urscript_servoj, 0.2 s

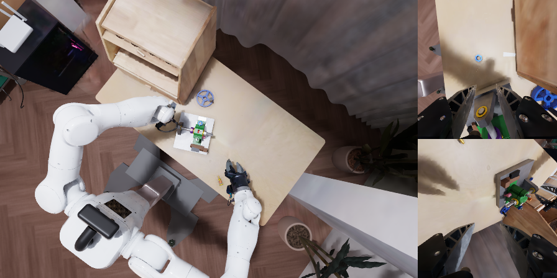R joints 51 -16 -83 -102 -60 -20 -15, 451 -280 165, 51 53 -68, -18 84 52, 52. L joints -29 -82 65 -86 102 -24 38, 446 117 109, 0 3 -100, 100 0 0, 39. Camera 429 -148 1280, 4 3 -100, 58 -81 0
servoj([0.8982, -0.2788, -1.4484, -1.7747, -1.0465, -0.3536, -0.2612]) # right
rq_move(101) # right
servoj([-0.5048, -1.4227, 1.1417, -1.4960, 1.7875, -0.4199, 0.6672]) # left
rq_move(141) # left

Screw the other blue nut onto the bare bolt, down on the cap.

rq_move(105) # right
servoj([-0.4951, -1.4194, 1.1729, -1.5493, 1.7797, -0.4659, 0.6043]) # left
rq_move(138) # left
